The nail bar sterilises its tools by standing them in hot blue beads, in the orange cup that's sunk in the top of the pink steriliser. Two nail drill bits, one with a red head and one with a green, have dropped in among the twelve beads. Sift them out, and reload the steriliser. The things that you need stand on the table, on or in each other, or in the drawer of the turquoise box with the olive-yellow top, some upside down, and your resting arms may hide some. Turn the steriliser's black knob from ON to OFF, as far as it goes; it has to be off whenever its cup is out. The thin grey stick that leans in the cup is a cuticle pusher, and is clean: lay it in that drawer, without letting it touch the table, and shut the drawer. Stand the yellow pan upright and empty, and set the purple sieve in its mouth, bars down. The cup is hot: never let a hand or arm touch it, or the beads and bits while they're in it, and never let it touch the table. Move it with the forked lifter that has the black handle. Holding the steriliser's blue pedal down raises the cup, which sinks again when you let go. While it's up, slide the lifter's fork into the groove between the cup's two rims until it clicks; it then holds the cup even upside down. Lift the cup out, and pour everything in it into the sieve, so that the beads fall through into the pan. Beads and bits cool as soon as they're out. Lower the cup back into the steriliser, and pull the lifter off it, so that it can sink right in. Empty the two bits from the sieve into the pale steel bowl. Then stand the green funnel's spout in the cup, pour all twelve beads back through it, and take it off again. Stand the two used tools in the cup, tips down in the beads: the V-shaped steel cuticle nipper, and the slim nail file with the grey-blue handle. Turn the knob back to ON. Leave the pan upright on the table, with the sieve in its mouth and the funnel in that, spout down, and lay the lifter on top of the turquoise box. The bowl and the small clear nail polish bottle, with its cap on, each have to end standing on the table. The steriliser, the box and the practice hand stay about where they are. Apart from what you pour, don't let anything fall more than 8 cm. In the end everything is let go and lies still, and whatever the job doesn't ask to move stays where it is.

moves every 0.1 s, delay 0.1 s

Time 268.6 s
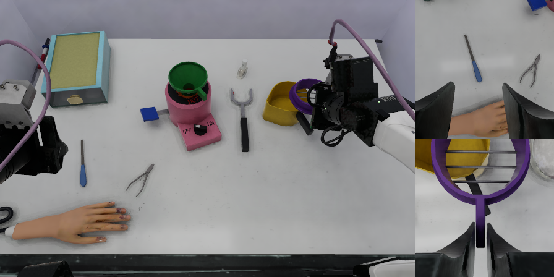C560 R565654355503575567600502493010 L423631324506558582600501493055

R490496518505509497490
R495495516506509497490
R497495515506508496490
R498496513505507496490
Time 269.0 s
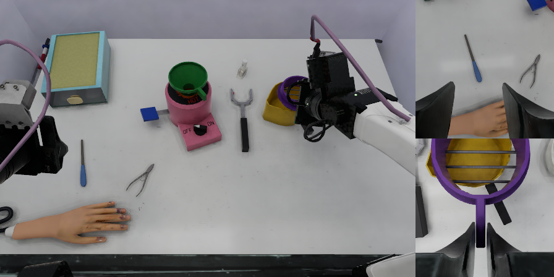C560 R558656359505575566599503490010 L423631324506558582600501493055

R498496513505506496490
R499496512505506496490
R500496512505506496490
R500496512505506496490
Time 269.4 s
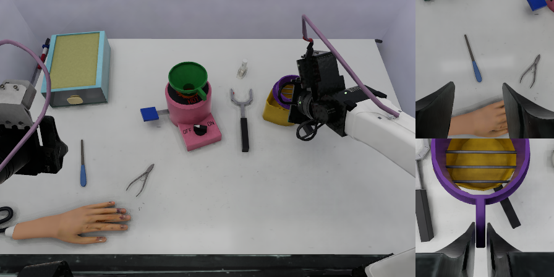C560 R555657360505575566599503489010 L423631324506558582600501493055

R501495512505506496490
R503494510505505496490
R505493509505505496490
R507494508505505496490
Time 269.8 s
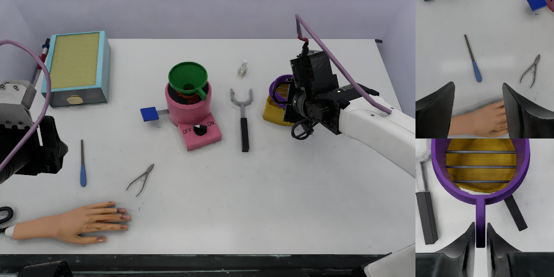C560 R553657361506575566599503488010 L423631324506558582600501493055

R507494508505505496490
R507494508505505496490
R507494508505505496490
R507494507504504496490
R505496505503503497490
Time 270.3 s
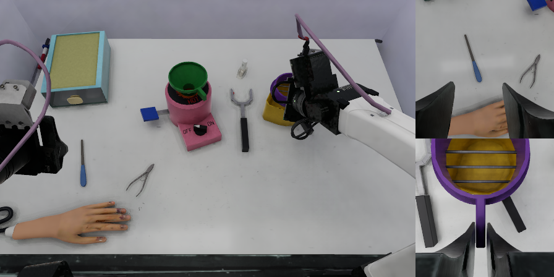C560 R554656362508573568599502486010 L423631324506558582600501493055

R504497503502502498490
R502499501
hold
hold
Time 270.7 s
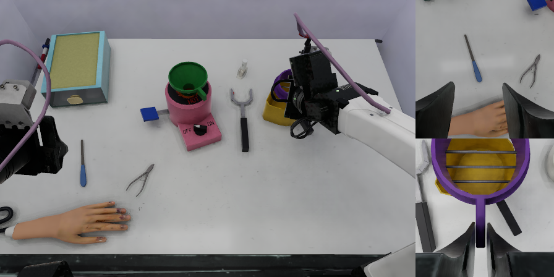C560 R555655363511571569599500484010 L423631324506558582600501493055

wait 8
R499504499
R499507500
R499508500
R499511501
R499513500
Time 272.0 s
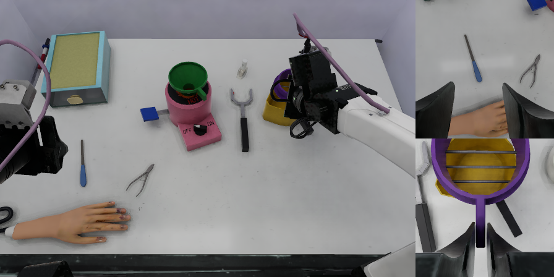C560 R555656364511571570599500484010 L423631324506558582600501493055

R499514499
R500513497
R500511496
R500509496
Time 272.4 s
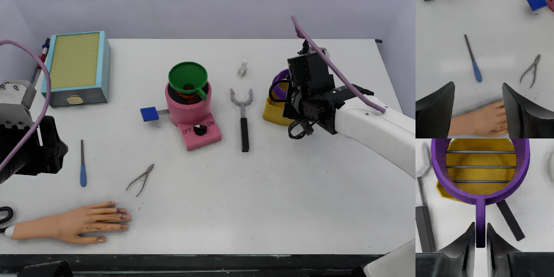C560 R555657365511570570599500484010 L423631324506558582600501493055

R500509496
R501509496
R501508496
R501505497
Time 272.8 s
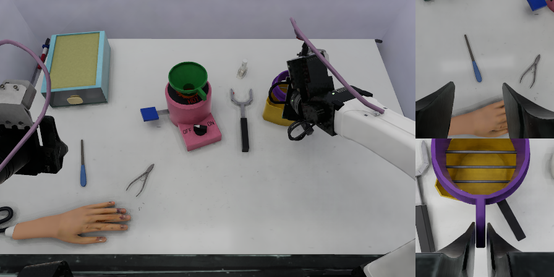C560 R555658364511571570599500484010 L423631324506558582600501493055

R500502499
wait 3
R500501500
R500502500
R500506500
R500508500
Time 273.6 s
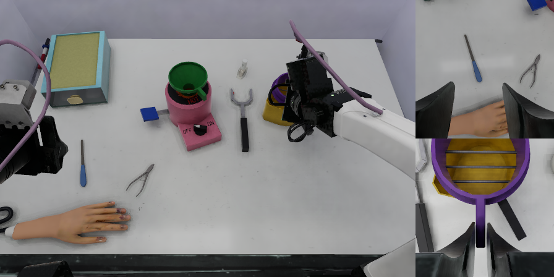C560 R555659364511571569599500484010 L423631324506558582600501493055

R500508500
R500507501
R500506501
R500506501
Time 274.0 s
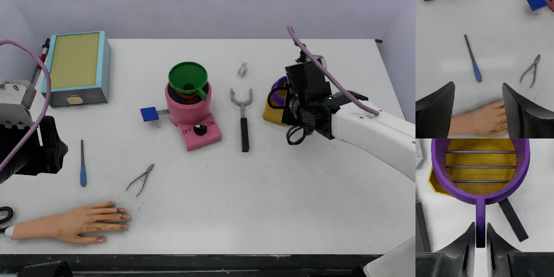C560 R555662363511572569599500484010 L423631324506558582600501493055

R500506501
R500506501501500499490
R499503501
R500502501
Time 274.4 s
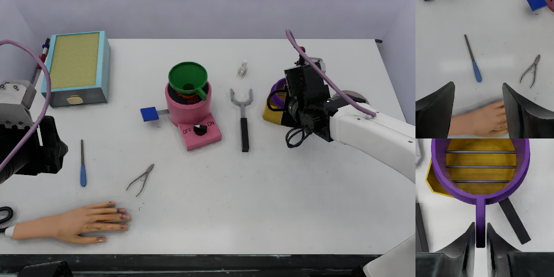C560 R555664364511571569599500484010 L423631324506558582600501493055

hold
hold
hold
hold
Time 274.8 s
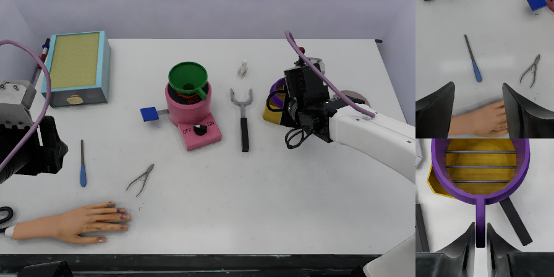C560 R554664364511571570599500485010 L423631324506558582600501493055

R501501500500501499517
R501500499500501499517
R501500499500501499516
R502501499
R503501499
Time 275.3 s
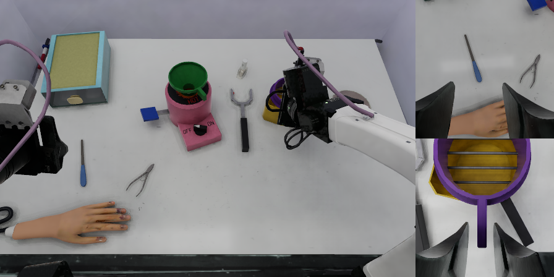C560 R554664364511570570599500485026 L423631324506558582600501492055

R502502499
R502501499
R502496496497500499500
R503489493496500499500
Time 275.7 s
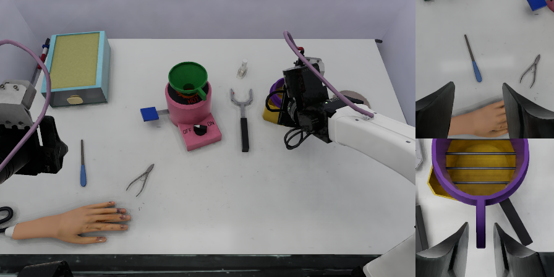C560 R554664364512570570599500484026 L423631324506558582600501492055

R498474493495497499500
R491456496497494499500
R477451499499489500500
R465455497499484501500
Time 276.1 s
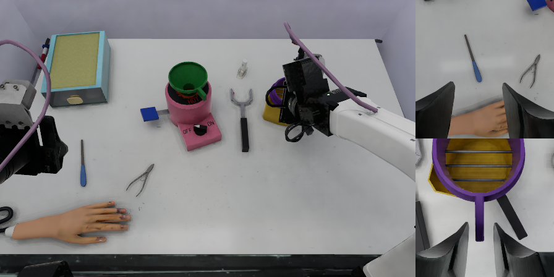C560 R554659364512573568599498485026 L423631324506558582600501492055

R459465494498481501500
R456469494497480501500
R456471497497481501500
R455475498497480500500
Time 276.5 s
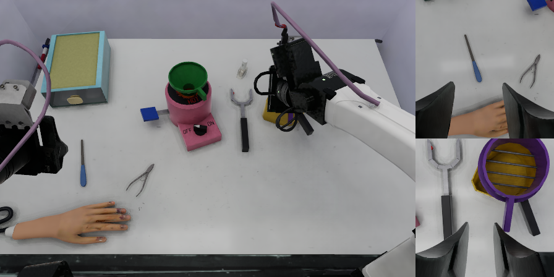C560 R542648365502571570600499499026 L423631324506558582600501492055

R454481498497480500506
R453484496496480500506
R453483497497480500500
R451483499498480501500
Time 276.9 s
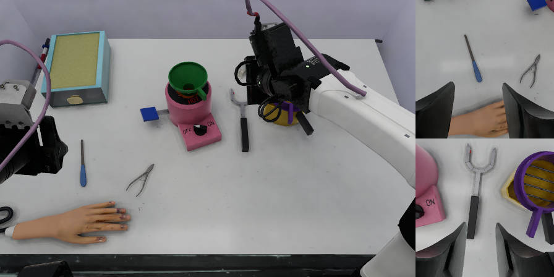C560 R528643366491572569599499515031 L423631324506558582600501492055

R452484499499480501500
R452486499499481501500
R453488498499482501500
R457490498499483500500
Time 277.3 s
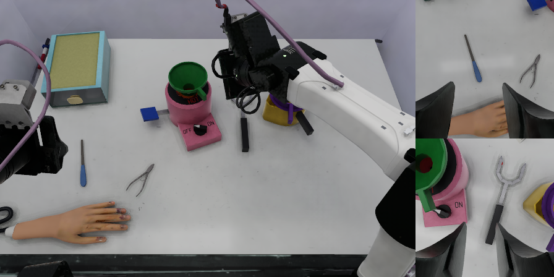C560 R516639367481571568596499528031 L423631324506558582600501492055

R464491497499485500500
R470492497499487500500
R476492496499488501500
R483492496499491501500
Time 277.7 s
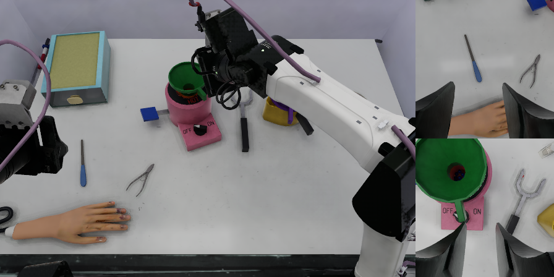C560 R503638369472571565592499540031 L423631324506558582600501492055

R485492496499491501500
R485491496499492501500
R484491497499492501500
R484492496499492501500
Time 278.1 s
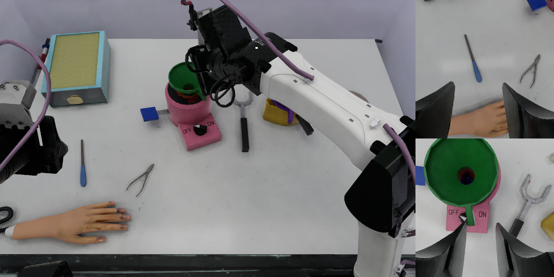C560 R500637369470571564590499544031 L423631324506558582600501492055

R485493495499492501500
R486493495499492501500
R488493496499493501500
R490493496499494501500
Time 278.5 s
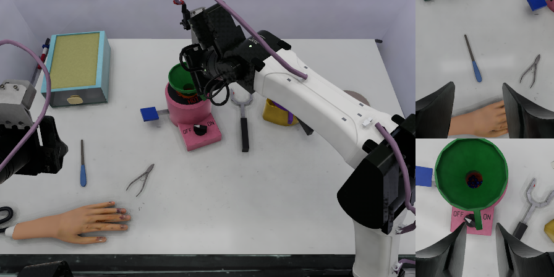C560 R497637369468571563589499546031 L423631324506558582600501492055

R493493496499494501500
R494494495499495501500
R494493495500495501500
R495493496500495501500
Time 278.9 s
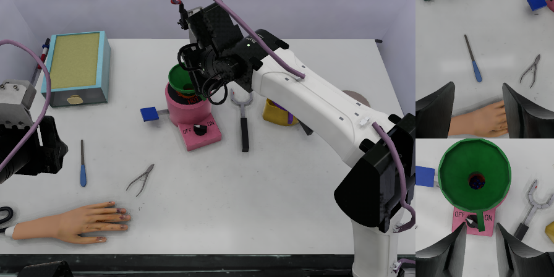C560 R496637369467571562588499547031 L423631324506558582600501492055

R495493496500496501500
R497494497500497501500
R498496498
hold
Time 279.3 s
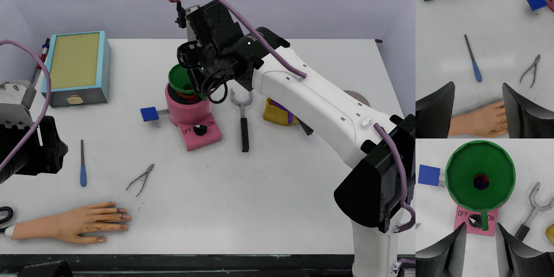C560 R495635368464571561586500550031 L423631324506558582600501492055

hold
hold
hold
R502506501501496500500
R504513501501491500500
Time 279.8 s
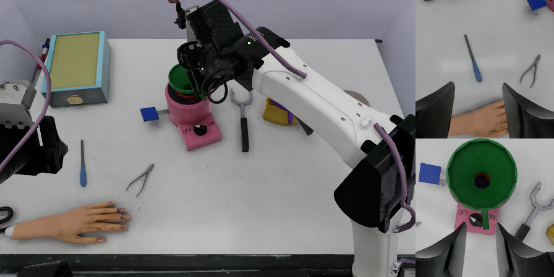C560 R495636368464571560586500551031 L423631324506558582600501492055

R504521501501492500500
R504519501501494501500
R503506505504498504500
R502497509505499505500
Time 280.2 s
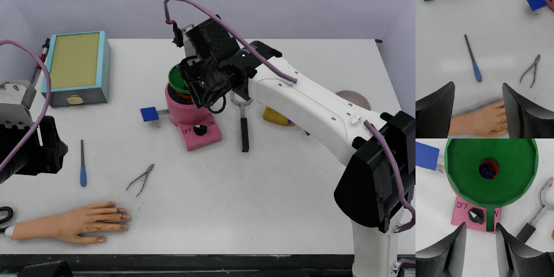C560 R495646365462575554581499558031 L423631324506558582600501492055

R503494509506500505500
R504493508505501505500
R505495507505501504500
R506495507504502504500
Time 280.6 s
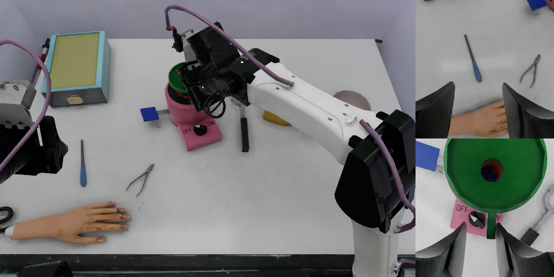C560 R494649366461574554581500559031 L423631324506558582600501492055

R506494507504502504500
R506492507504502504500
R506490507504502504500
R506488506504502504500
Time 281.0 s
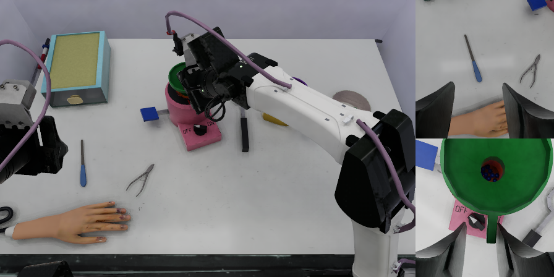C560 R494651366460574554580500559031 L423631324506558582600501492055

R506487506504502504500
R507488506504502503500
R507487506504502503500
R506487505503502503500
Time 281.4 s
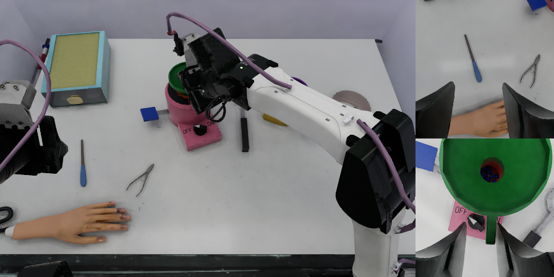C560 R494651366460573555581500559031 L423631324506558582600501492055

R503490504503501502500
R501496502
R499503499
R500506499
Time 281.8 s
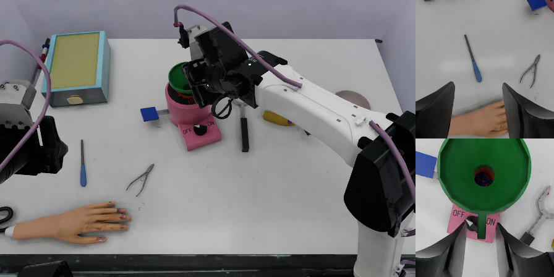C560 R495647368458570558581500558031 L423631324506558582600501492055

R500505499
R499504499
R500504499
R499504499
R499504499
R499504499
R499504499
R500503500
R500504500
R500503500
R500503500
R500503500
R500503500
R500503500
R500503500499500500468
